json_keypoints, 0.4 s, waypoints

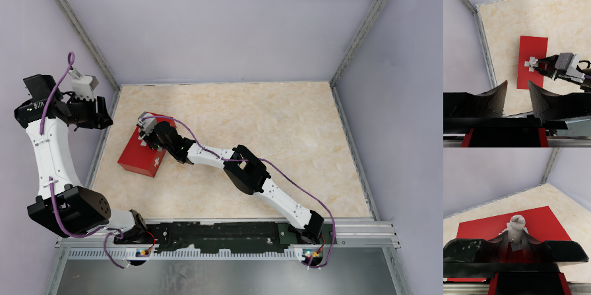R 374 324 102, 50 85 -18, 86 -51 0, 26. L 336 406 267, 69 -14 -71, -19 -98 1, 49. Camera -107 -19 862, 48 3 -88, 0 -100 -3
{"right": {"points": [313.8, 222.3, 123.1, 354.1, 335.7, 101.7, 393.9, 312.0, 101.7]}, "left": {"points": [253.7, 422.7, 352.4, 329.4, 372.4, 266.9, 342.6, 440.0, 266.5]}}

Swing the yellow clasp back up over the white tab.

{"right": {"points": [311.2, 228.0, 128.5, 362.8, 335.5, 111.8, 380.1, 325.3, 111.9]}, "left": {"points": [254.0, 423.8, 353.7, 330.3, 373.0, 268.8, 343.6, 441.5, 268.4]}}
